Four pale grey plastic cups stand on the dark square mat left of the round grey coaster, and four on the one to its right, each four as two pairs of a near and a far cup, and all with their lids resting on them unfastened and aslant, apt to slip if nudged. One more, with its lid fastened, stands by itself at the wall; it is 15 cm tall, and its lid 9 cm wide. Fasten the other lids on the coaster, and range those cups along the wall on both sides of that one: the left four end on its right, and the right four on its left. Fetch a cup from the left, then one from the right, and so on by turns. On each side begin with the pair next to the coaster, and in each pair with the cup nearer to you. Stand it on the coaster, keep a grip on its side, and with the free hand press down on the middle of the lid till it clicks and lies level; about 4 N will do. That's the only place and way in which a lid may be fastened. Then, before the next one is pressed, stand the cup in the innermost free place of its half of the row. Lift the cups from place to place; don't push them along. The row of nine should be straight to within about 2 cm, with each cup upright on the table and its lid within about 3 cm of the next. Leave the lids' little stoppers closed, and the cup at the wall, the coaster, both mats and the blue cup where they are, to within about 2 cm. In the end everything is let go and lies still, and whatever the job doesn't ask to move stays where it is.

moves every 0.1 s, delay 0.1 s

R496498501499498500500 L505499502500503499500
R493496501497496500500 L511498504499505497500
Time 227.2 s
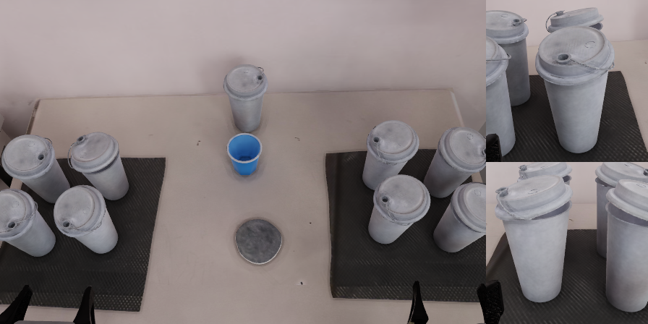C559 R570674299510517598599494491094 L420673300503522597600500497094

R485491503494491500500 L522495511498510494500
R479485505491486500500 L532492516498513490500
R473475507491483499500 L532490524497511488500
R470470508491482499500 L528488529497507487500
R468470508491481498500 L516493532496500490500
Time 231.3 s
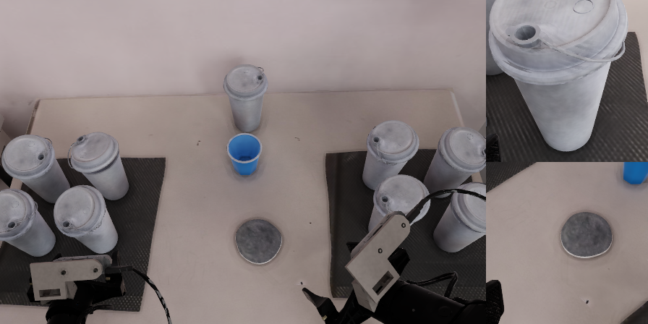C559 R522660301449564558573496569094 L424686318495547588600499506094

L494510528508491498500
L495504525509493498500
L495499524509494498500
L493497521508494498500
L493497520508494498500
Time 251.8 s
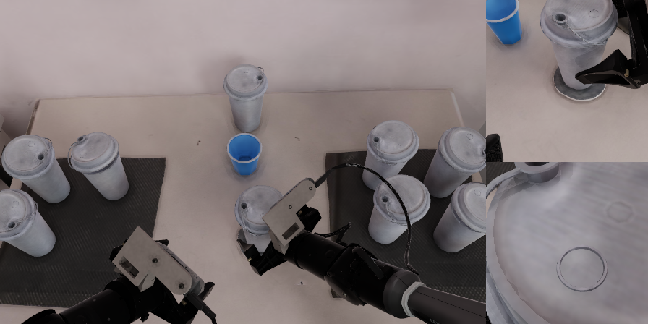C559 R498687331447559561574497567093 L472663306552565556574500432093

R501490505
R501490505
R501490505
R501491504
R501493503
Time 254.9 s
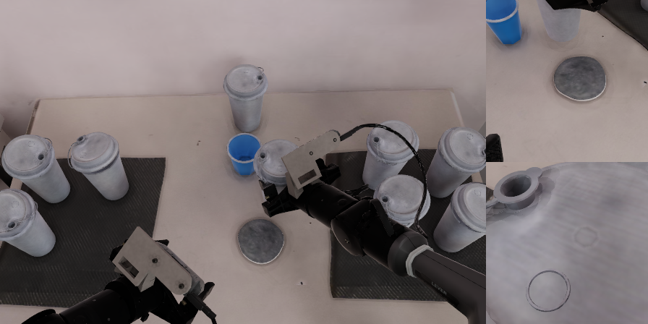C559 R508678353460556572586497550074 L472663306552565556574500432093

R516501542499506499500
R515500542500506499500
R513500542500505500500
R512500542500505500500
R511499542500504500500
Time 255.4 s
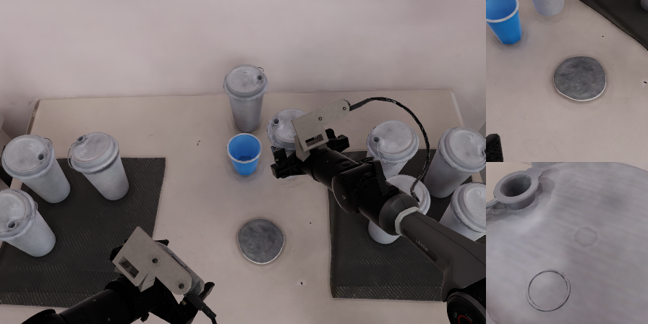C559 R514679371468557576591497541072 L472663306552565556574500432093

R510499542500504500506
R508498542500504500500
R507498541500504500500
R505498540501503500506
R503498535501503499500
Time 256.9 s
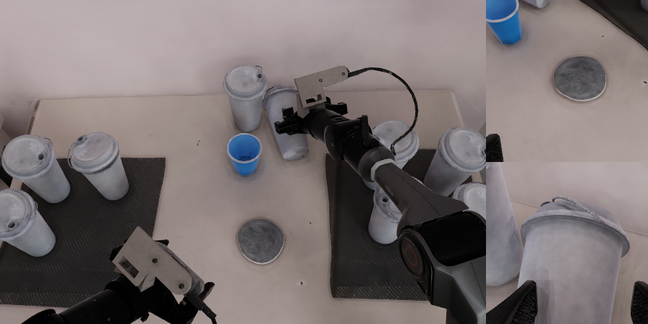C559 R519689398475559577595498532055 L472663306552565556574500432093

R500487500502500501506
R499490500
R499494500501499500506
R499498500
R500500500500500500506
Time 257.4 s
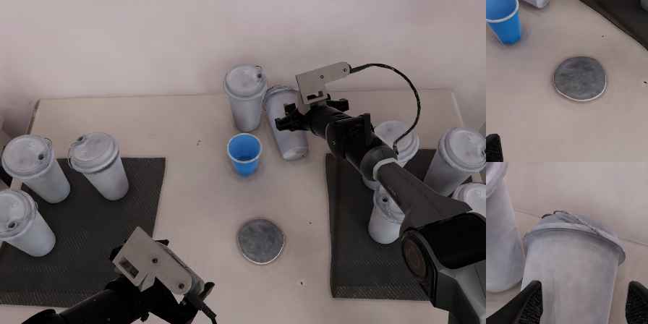C559 R519685398475558578595497532049 L472663306552565556574500432093

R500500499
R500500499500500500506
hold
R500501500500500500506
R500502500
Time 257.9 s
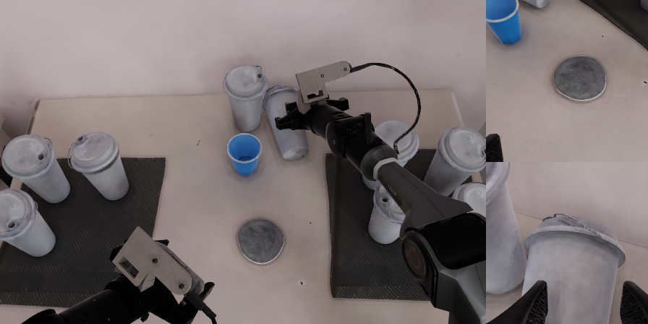C559 R519685398475557578595498532043 L472663306552565556574500432093

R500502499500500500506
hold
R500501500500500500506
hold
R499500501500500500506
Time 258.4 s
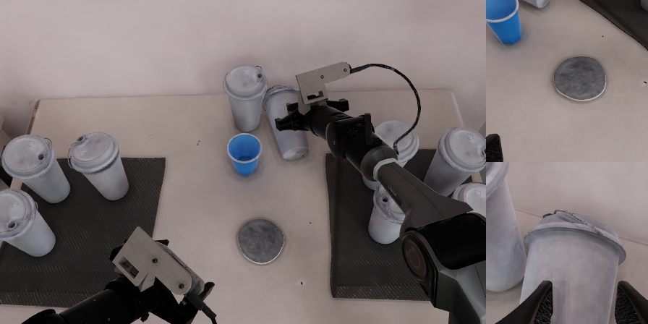C559 R519685398475558578595498532037 L472663306552565556574500432093

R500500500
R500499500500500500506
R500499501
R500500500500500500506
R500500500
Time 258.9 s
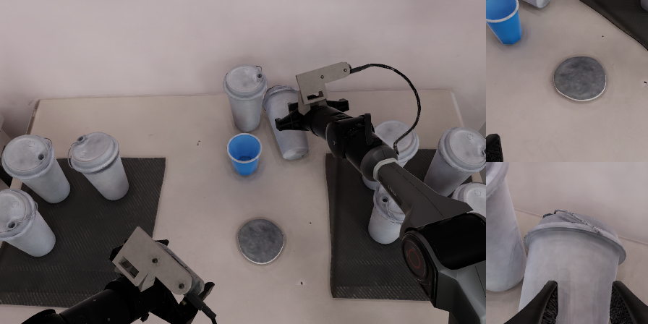C559 R519685398475558578595498532031 L472663306552565556574500432093

R500500500500500500506
R500500500
R500500500500500500506
hold
R500500500500500500506
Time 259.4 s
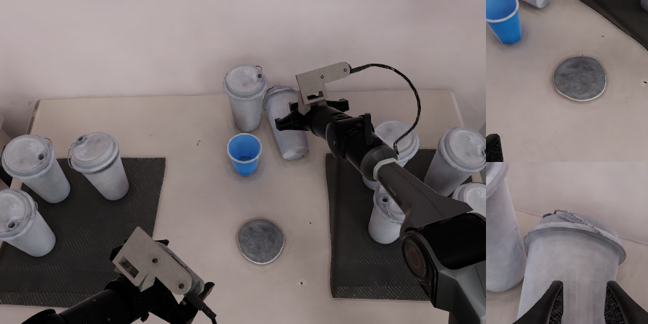C559 R519685398475558578595498532026 L472663306552565556574500432093

hold
R500500500500500500506
hold
R500499500500500500506
R500500500
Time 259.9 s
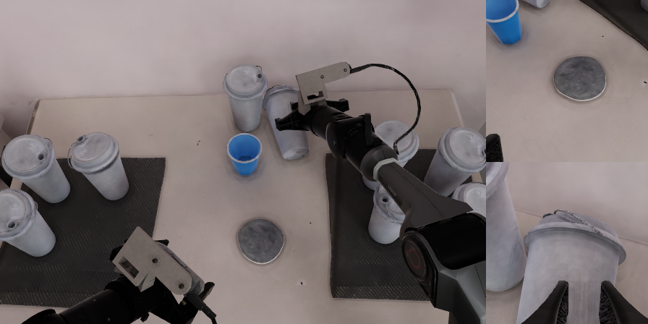C559 R519685398475558578595498532020 L472663306552565556574500432093

R500500500500500500506
hold
R500500500500500500506
hold
R500500500500500500506
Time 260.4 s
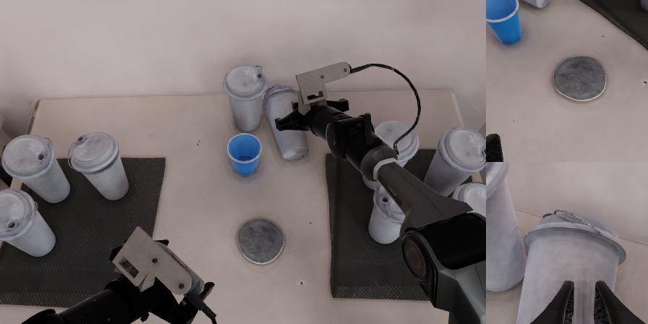C559 R519685398475558578595498532014 L472663306552565556574500432093

hold
R500500500500500500506
hold
R500500500500500500506
hold
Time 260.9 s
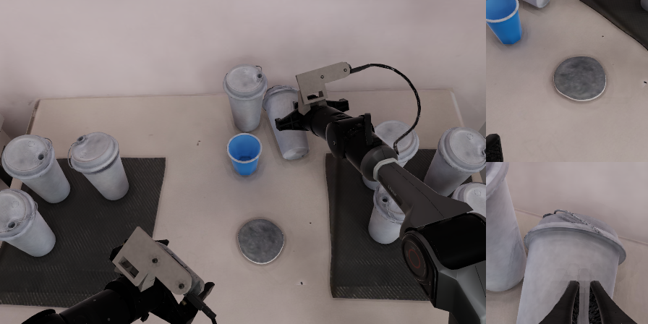C559 R519685398475558578595498532008 L472663306552565556574500432093

R500500500500500500506
hold
R500500500500500500506
hold
R499500500500500500506
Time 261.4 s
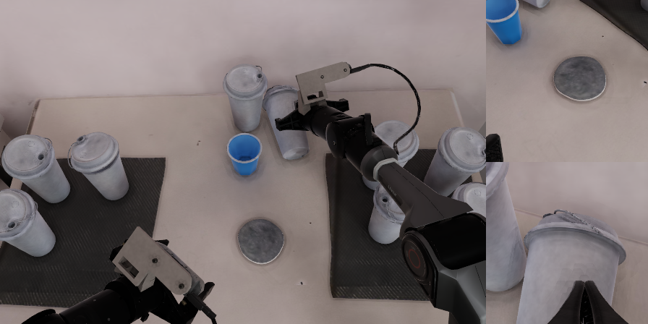C559 R519685398475558578595498532003 L472663306552565556574500432093

hold
R500500500500500500506
hold
hold
R499496499500500500540
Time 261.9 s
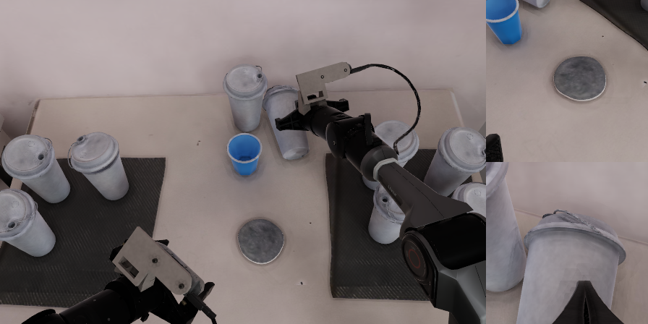C559 R519685398475558578595498532000 L472663306552565556574500432093

R499491498499500500540
R500490495496501501540
R500489492493501501540
R500493488488502502540
R500496484484503503530
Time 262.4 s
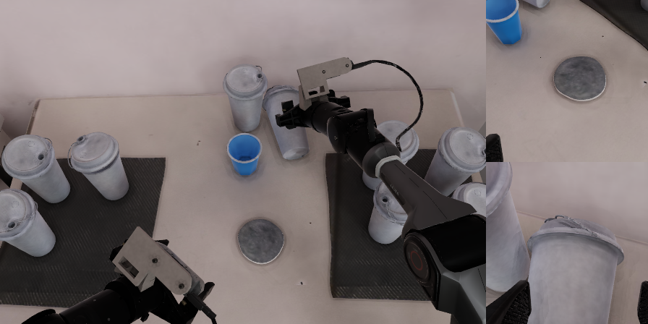C559 R519682397475561576595500531071 L472663306552565556574500432093

R500500481480505503514
R500502479479505503505
R499503484484504503500
R500507485485503502500
R499509485486503502500
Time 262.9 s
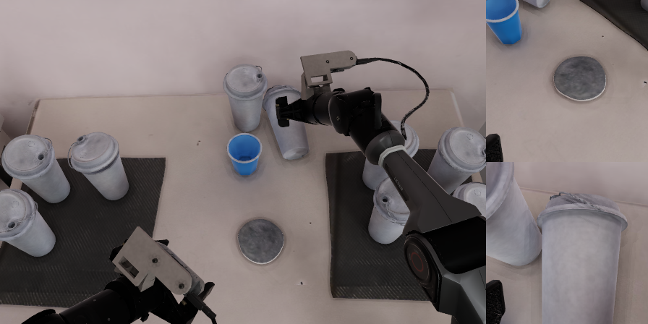C559 R520679392477574564597509524093 L472663306552565556574500432093

R499510487487502501500
R499513488488502501500
R498515490489501501500
R497517493491501501500
R497519496493501501500
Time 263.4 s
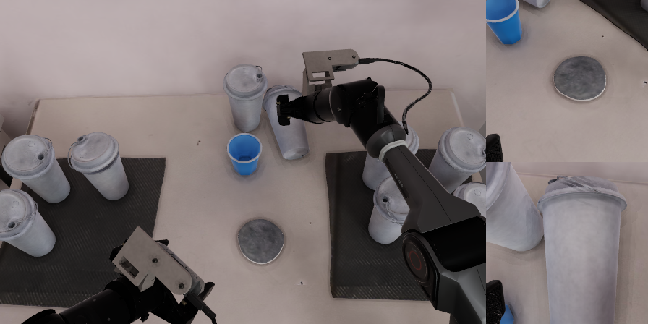C559 R520678390478579557597512520093 L472663306552565556574500432093

R496520498494500501500
R497517497495500500500
R497514496495500500500
R498511496496500500500
R498510496496500500500
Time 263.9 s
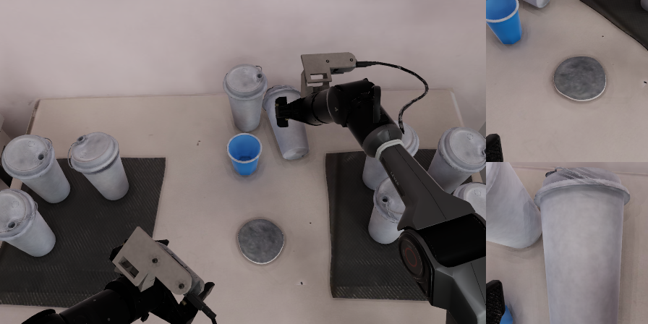C559 R520681390478580555597513519093 L472663306552565556574500432093

R498511495496500500500
R498511495496500500500
R498510495496500500500
R499508496497499500500
R500505497
R500503498
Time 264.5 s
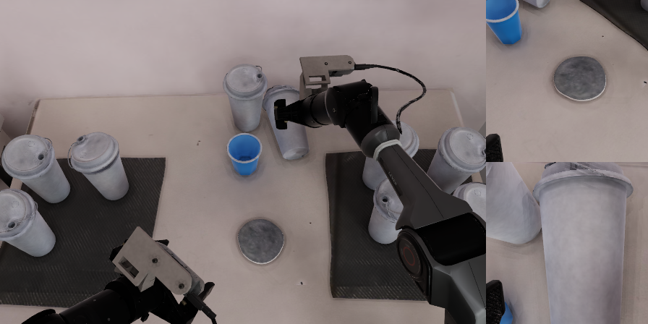C559 R519683390478582553597514519093 L472663306552565556574500432093

R501502499
hold
hold
hold
R500506502
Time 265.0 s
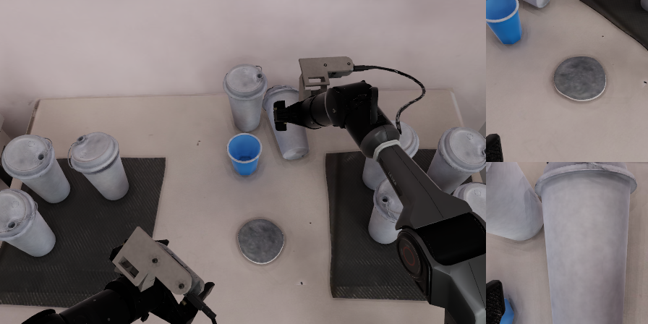C559 R519684389478582553597514520093 L472663306552565556574500432093

R499511504
R498520507499500500500
R497525511499499500500
R496524513
R496518515
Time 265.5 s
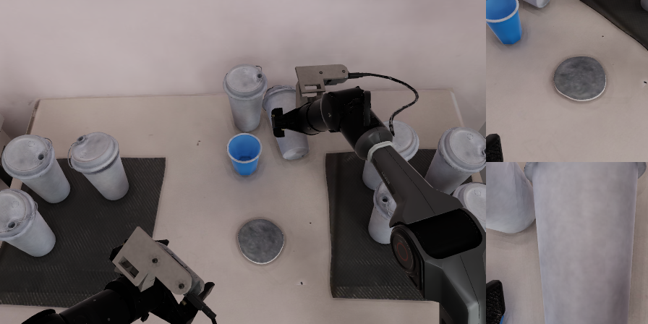C559 R518692390478584549597514520093 L472663306552565556574500432093

R495512516503501501500
R495508516503501502500
R496506514503501502500
R496504512503501501500
R497501511503500501500
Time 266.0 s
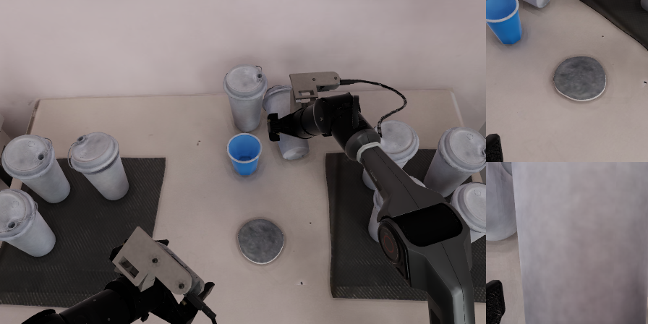C559 R516700394477584549597514520093 L472663306552565556574500432093

R498500510503500501500
R498499510503500501500
R498498510503501501500
R498498510503501501500
R498496508503501501500
